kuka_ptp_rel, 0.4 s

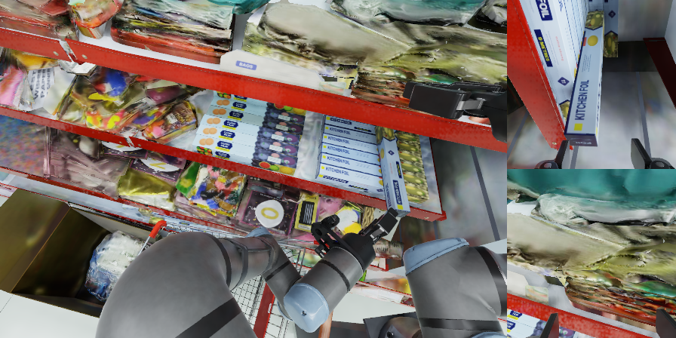R joints -8 -31 -125 -99 33 74, 374 -313 1450, 85 2 -53, 0 -100 -3, 87. L joints -152 -147 -97 55 95 -91, 285 -382 1126, 54 -83 -15, 8 -13 99, 59. Camera 130 -12 1675, 50 -10 -86, -11 -99 5

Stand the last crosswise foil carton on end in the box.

L: PTP_REL {A1 -2.01, A2 -10.40, A3 15.35, A4 0.79, A5 7.83, A6 -0.02}
L: GRIP(68.3)
